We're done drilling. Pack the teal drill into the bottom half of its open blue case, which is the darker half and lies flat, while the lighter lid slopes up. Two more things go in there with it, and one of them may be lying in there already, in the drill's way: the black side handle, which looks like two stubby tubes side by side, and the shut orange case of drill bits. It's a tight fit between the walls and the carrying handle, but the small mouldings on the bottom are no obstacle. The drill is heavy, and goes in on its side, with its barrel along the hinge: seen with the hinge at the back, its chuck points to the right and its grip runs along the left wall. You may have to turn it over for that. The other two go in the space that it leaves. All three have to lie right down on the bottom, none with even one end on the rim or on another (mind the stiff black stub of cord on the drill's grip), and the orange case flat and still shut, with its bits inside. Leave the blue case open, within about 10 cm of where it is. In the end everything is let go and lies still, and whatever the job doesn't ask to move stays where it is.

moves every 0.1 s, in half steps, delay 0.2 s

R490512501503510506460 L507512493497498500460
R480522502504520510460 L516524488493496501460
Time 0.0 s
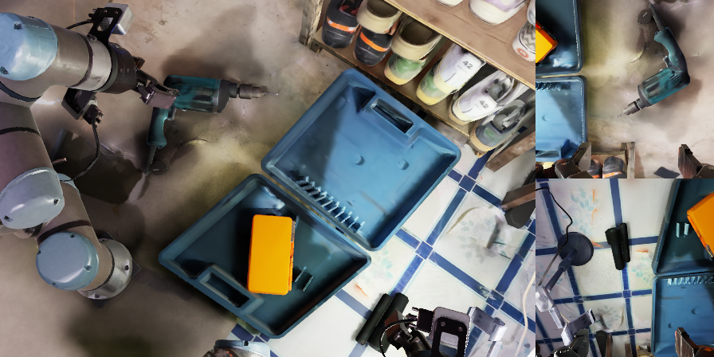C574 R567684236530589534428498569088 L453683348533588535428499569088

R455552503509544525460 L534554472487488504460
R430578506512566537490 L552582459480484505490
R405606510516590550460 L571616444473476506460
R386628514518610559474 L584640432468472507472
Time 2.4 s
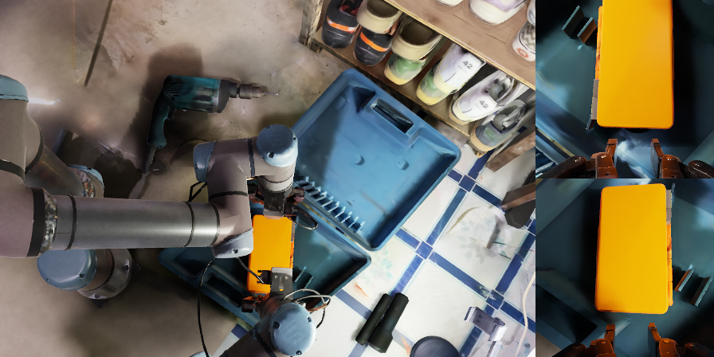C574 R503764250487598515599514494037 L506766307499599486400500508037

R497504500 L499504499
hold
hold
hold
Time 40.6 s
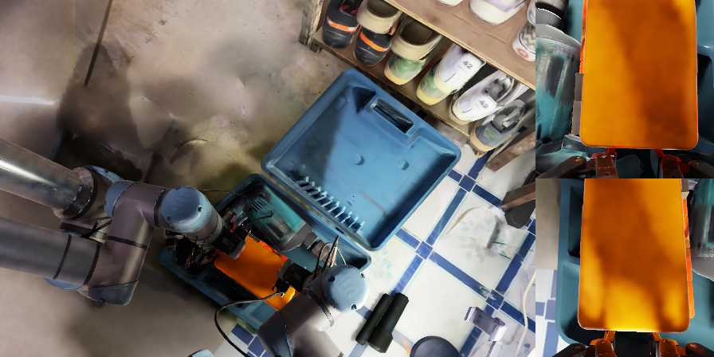C574 R519761252481598496556514582037 L475763283511599494443501418037

R497578505 L504574499
R496574504 L503570497
R496566504 L504564496
R496560504 L504558496
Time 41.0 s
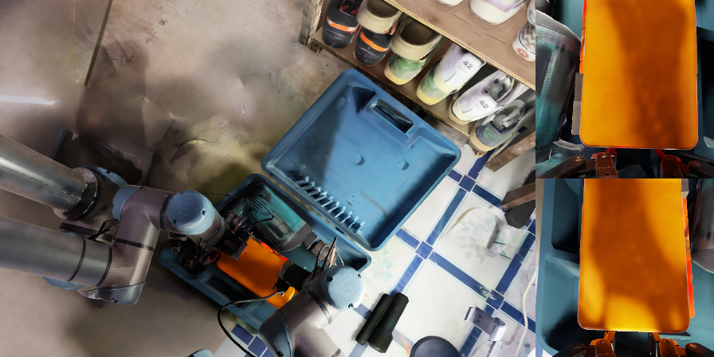C574 R520772252481598496556514582037 L476773283511599494443501418037

R497548503 L504546496
R497538503 L504534496
R497524503 L503520497
R497514503 L500510500
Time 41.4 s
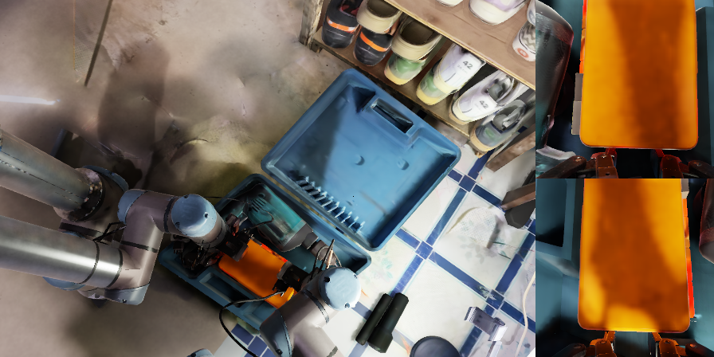C574 R520779252481598496556514582037 L476780283511599494443501418037

R499504501 L496492501
L493476504
L493444504
L493416504
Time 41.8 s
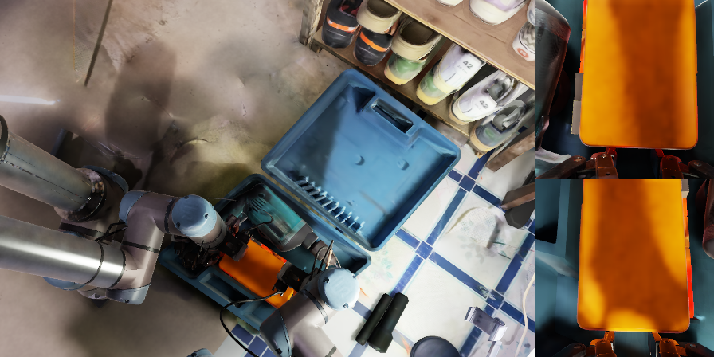C574 R520781252481598496556514582037 L475782283511599494443501418037

R499498501 L496382504
R494498505 L494358503
R482498513 L494360503
R471498521 L494370503
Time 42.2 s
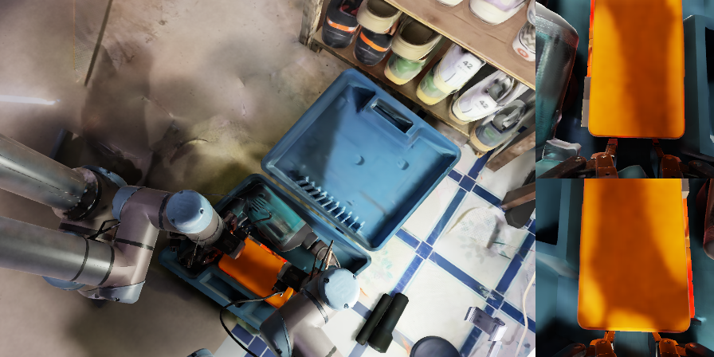C574 R519781252481598496556514582037 L475773284511599493443501418037

R466500525 L494406503
R466500528 L497438503
R470500524 L499464501
R476500519 L500482500
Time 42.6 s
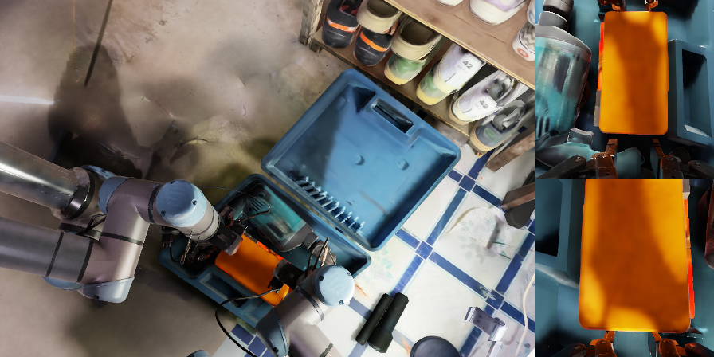C574 R517781254481598496556514582037 L474759284511599493443501418037

R485500513 L501490499
R491500508 L501496499
R495500507
R498500504
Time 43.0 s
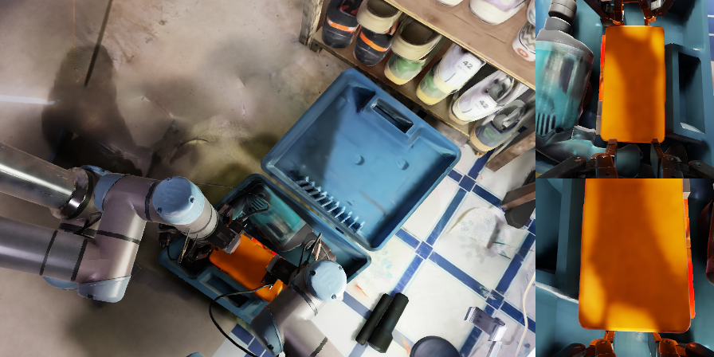C574 R514781256481598496556514582037 L474755284511599493443501418037

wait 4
R501492501
R503486500
R506458497
R509432498
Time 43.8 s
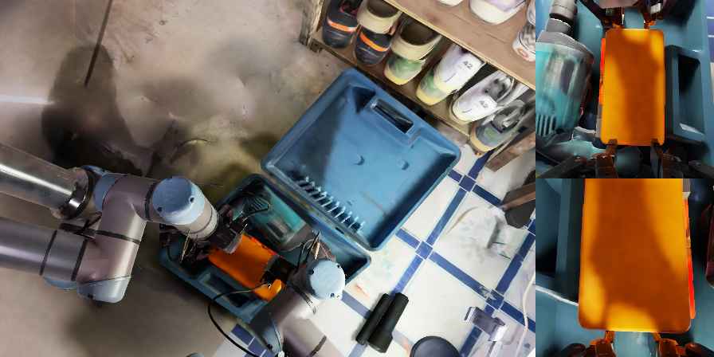C574 R513781256481598496556514582037 L474754284512599493443501418037

R517402492500506500500
R525378489499512499500
R553386472495536494540
R579400456492558491540
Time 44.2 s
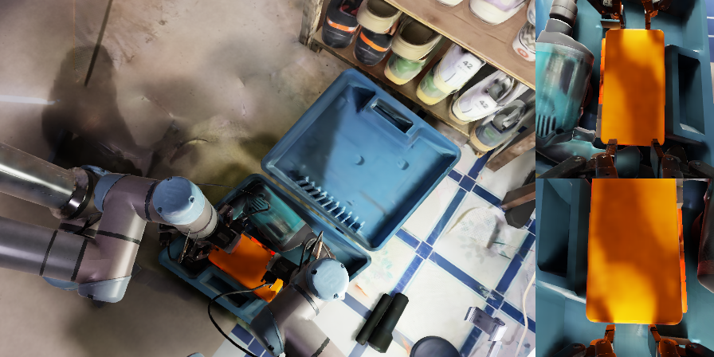C574 R514774256480598496556514581037 L474755284512599493443501418037

R617434436488590487540
R646466420485616481540
R668488409484636479540
R679502404486648478526
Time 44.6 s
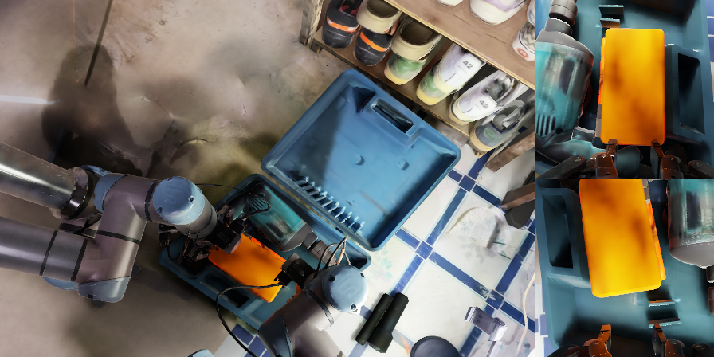C574 R522762252483598497573515567054 L474755284512599493443501418037

R684508400487654479511
R684510400490656480511
R668520406492644483506
R652528415495632483500
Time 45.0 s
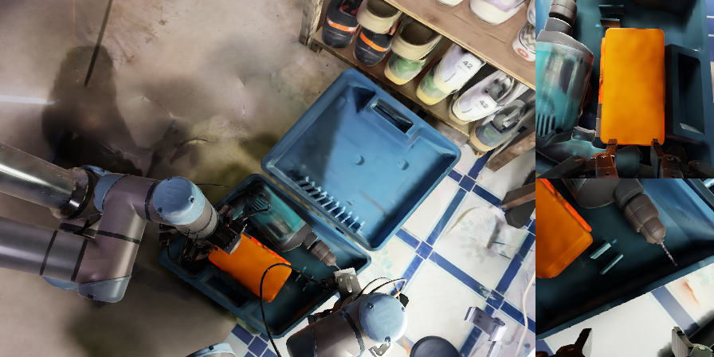C574 R541761243490599499597510522082 L474755284511599493443501418037

R617544436498600486500
R585556451499574490500
R551560467499546493500
R528556480500526497500
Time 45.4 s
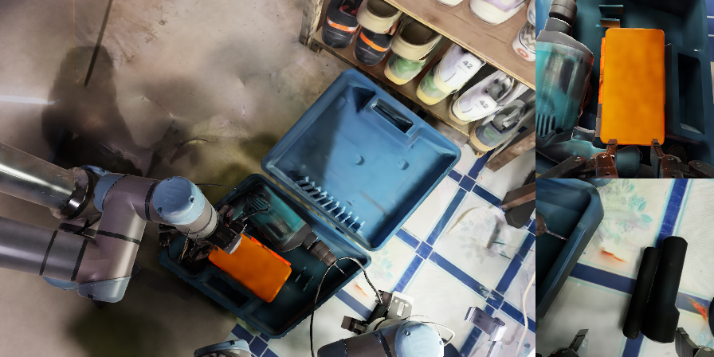C574 R562765231498600500592502460088 L474755284512599493443501418037

R515540489499514499500
R506526495500506500500
R503514497
R501508499
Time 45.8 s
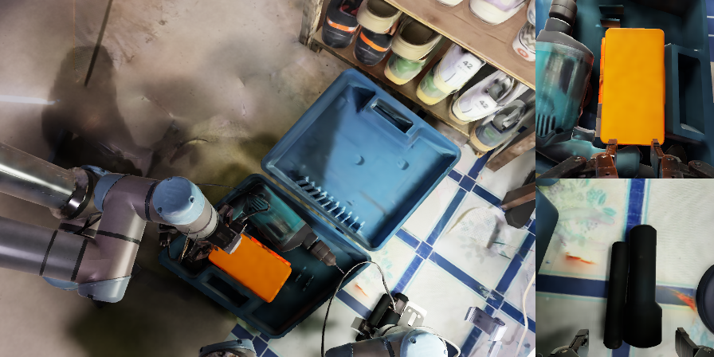C574 R566770228500600500585500447088 L474755284512599493443501418037

R501504499
hold
hold
hold
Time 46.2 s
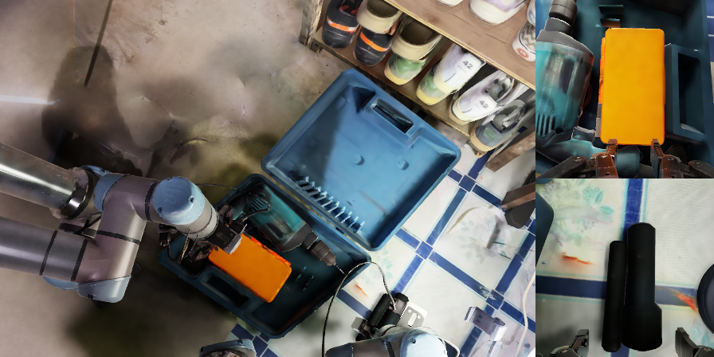C574 R567772228500600500584500446088 L474755284512599493443501418037

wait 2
R500506500
R500514500
R500530500
R500544500
R500554500
R500562500
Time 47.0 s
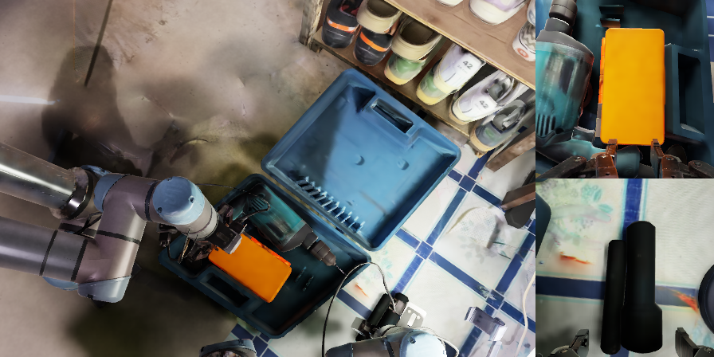C574 R567774228500600500584501446088 L474755284512599493443501418037

R500556500
R500548500
R500532500
R500520500
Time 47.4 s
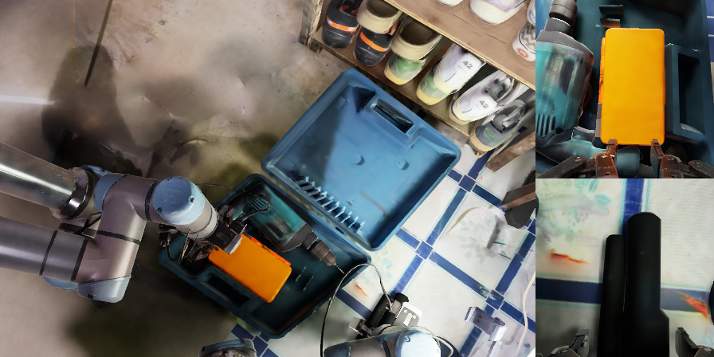C574 R567781228500600500584501446088 L474755284512599493443501418037

R500510500
R500506500
hold
hold
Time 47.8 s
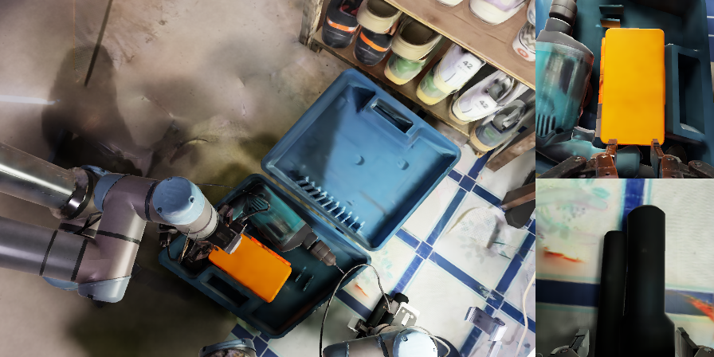C574 R567784228500600500584501446088 L474755284512599493443501418037

hold
hold
hold
R500498500499500499460
R500498500499500499460
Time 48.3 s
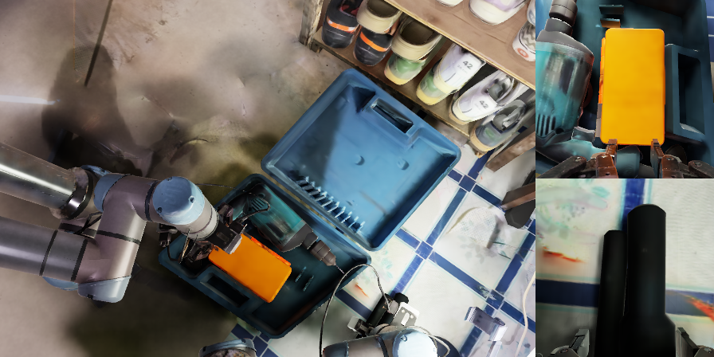C574 R567784228500600500584500446088 L474755284512599493443501418037

R500498500499500499460
R499500501
R500492500500500500460
R500484500500500500460
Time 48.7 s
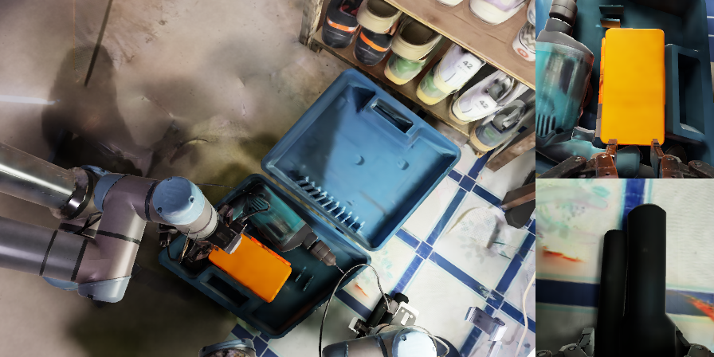C574 R567784228500600500584500446077 L474755284512599493443501418037

R500456500500500500460
R500430500500500500460
R497400505500490500490
R491378511501478501490
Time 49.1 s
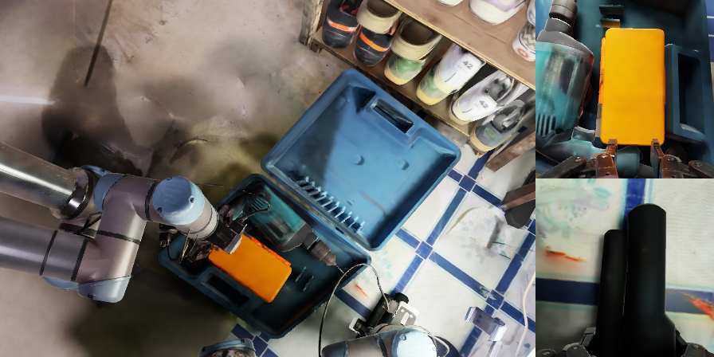C574 R566782228500600500584500446075 L474755284512599493443501418037

R479378524501446501490
R465384536501420504490
R452404548501390504490
R444422558501370507490
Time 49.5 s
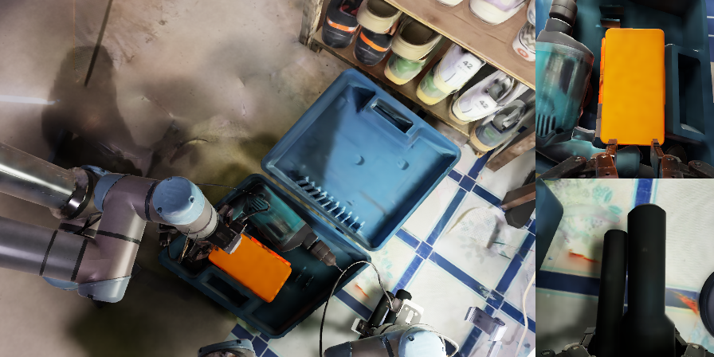C574 R566769229500600500589500454075 L474755284512599493443501418037

R438440563501356507490
R434454567501348507490
R433466569498344507490
R433474569498340507490
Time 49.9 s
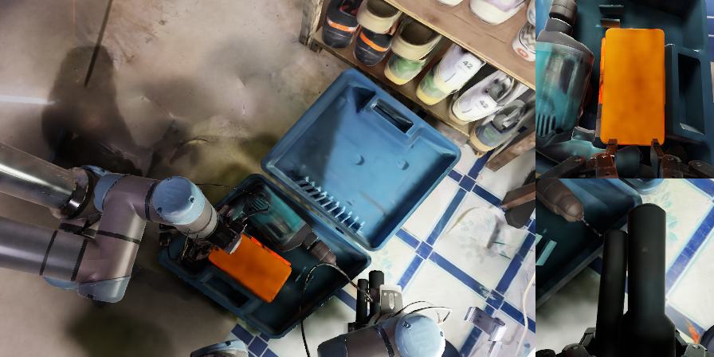C574 R559760236497600499600503503075 L474755284512599493443501418037

R433480569497340505490
R433486569497340505490
R433492569494340505490
R434498570494340505490
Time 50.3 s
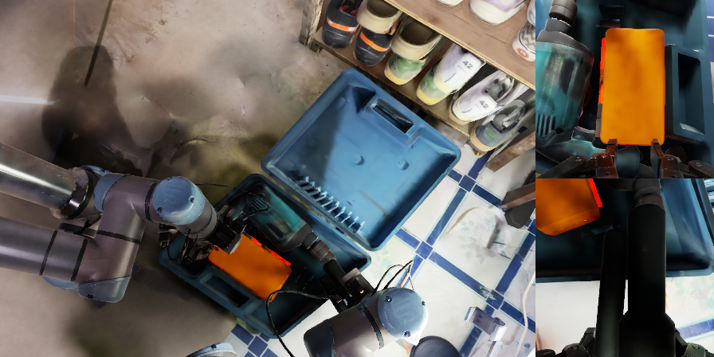C574 R551756244497600496577505564075 L474755284512599493443501418037

R434504570493340504490
R434510570493340504490
R434518570493340501490
R434524570494340500490
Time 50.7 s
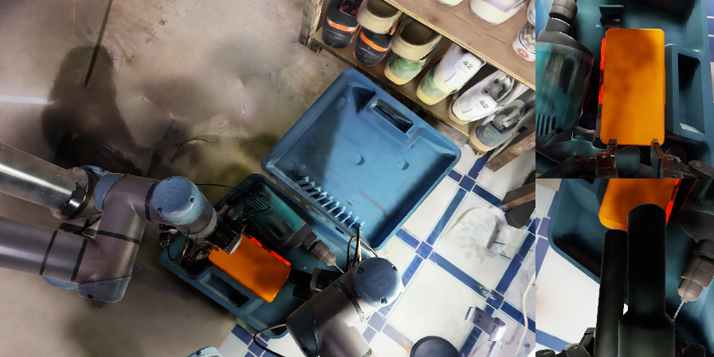C574 R543756252499600492521508597075 L474755284512599493443501418037

R437532567494348500490
R438538563494356500490
R449536551496382498490
R461534540496404498490
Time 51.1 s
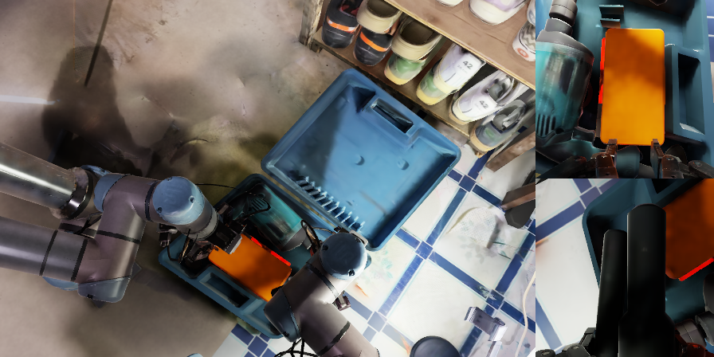C574 R535758261505599490457511589075 L474755284512599493443501418037

R473524527497436500490
R485516516499462499490
R491510508499480499490
R496506504500490500490
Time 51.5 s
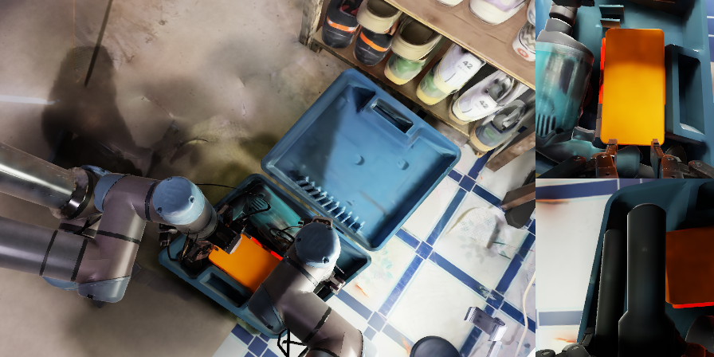C574 R530762266509599492424512563075 L474755284512599493443501418037

R499504501
hold
hold
hold
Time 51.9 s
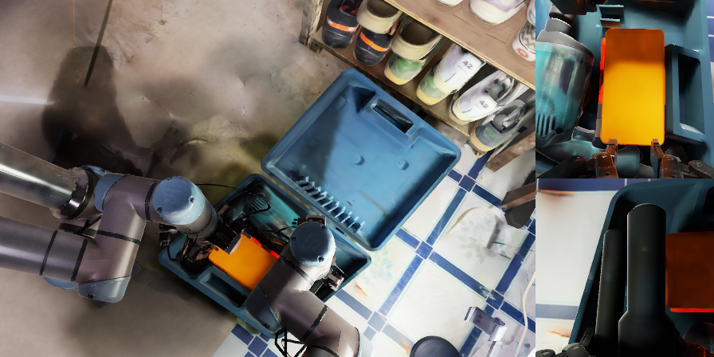C574 R529763267510599492420513558075 L474755284512599493443501418037

hold
hold
hold
hold
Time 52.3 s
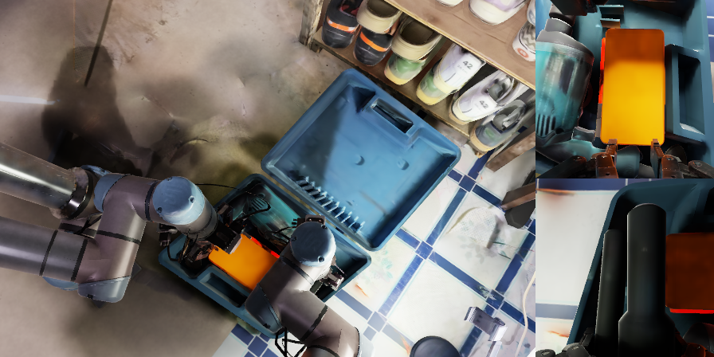C574 R529763267510599492419513558075 L474755284512599493443501418037

hold
R500502500501502501490
R500504503503504503490
R500518506504506504490
R500532506505508506490
R500550506504506504490
R500564503503504503490
R500568503
